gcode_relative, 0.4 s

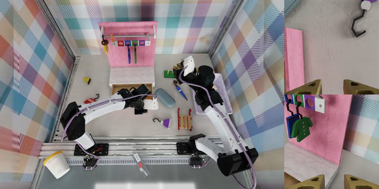R 336 -177 363, 86 47 -20, 49 -86 9, 17. L 213 -19 135, 18 -38 -91, -98 0 -19, 20. Camera -161 1 954, 50 0 -87, -1 -100 -1

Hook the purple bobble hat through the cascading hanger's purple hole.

T1 G91 G1 X-28.0 Y-35.7 Z2.8 A1.0 B0.7 C1.8 S15.8
T2 G91 G1 X-10.0 Y-34.7 Z-17.9 A5.8 B2.1 C-5.5 S19.1
